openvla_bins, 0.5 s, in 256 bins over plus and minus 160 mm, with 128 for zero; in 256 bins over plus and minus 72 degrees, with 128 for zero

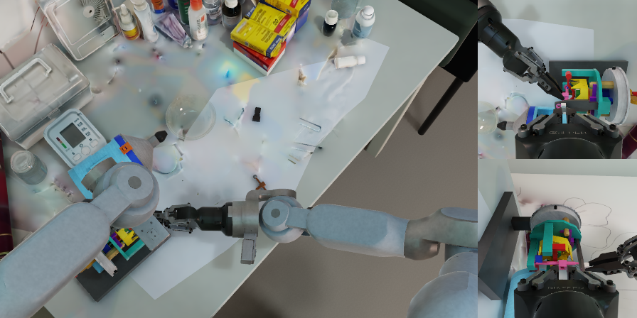R -203 119 1181, -100 -2 -2, 2 -37 -93, 13. L -213 102 1136, -14 16 98, -73 65 -21, 8. Camera 1280, 0 -35 -94

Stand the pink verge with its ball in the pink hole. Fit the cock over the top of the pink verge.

128 128 128 128 128 128 0 121 134 126 128 128 128 0
